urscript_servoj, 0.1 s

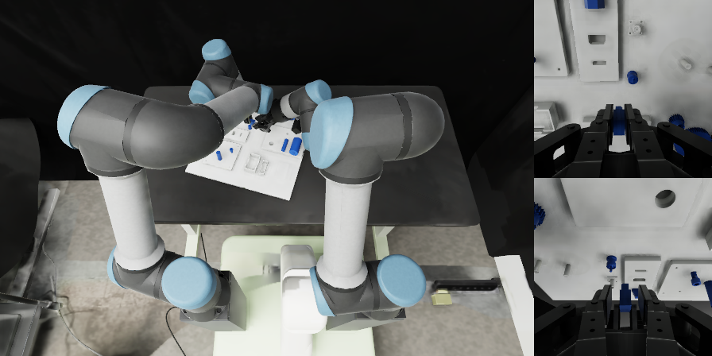R joints -175 -61 115 -164 -51 120, 568 94 88, 21 65 -73, -95 30 0, 27. L joints -198 -66 103 -127 -105 -90, 580 133 96, -8 -24 -97, 95 -31 0, 11. Camera -144 47 1025, 46 2 -89, -1 -100 -2
servoj([-3.0461, -1.0628, 2.0042, -2.8651, -0.8897, 2.0987]) # right
rq_move(175) # right
servoj([-3.4576, -1.1520, 1.7920, -2.2109, -1.8320, -1.5765]) # left
rq_move(223) # left

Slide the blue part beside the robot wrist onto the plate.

servoj([-3.0459, -1.0604, 2.0044, -2.8659, -0.8884, 2.0995]) # right
rq_move(179) # right
rq_move(254) # left
